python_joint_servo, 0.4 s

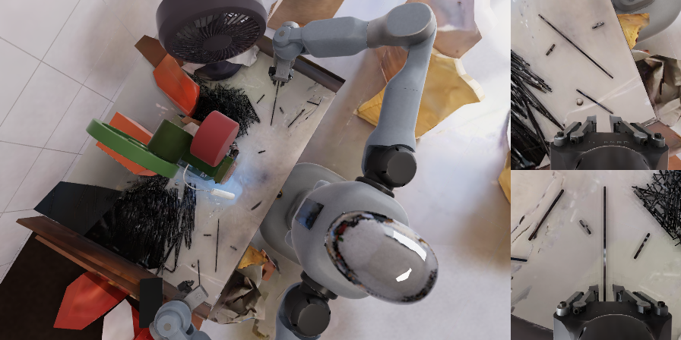R joints -136 -20 77 93 10 5 -58, 391 -387 14, -5 13 -99, 93 36 0, 21. L joints 137 -11 -99 -120 7 -2 84, 270 429 110, -1 0 -100, -92 38 0, 21. Camera 272 3 1272, 2 -4 -100, -86 -51 0
right.servo_j([-2.374, -0.352, 1.339, 1.629, 0.180, 0.086, -1.006])
right.gripper.move(0.021)
left.servo_j([2.383, -0.191, -1.736, -2.092, 0.120, -0.038, 1.465])
left.gripper.move(0.021)

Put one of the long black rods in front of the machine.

right.servo_j([-2.386, -0.360, 1.336, 1.622, 0.178, 0.085, -0.992])
right.gripper.move(0.019)
left.gripper.move(0.020)
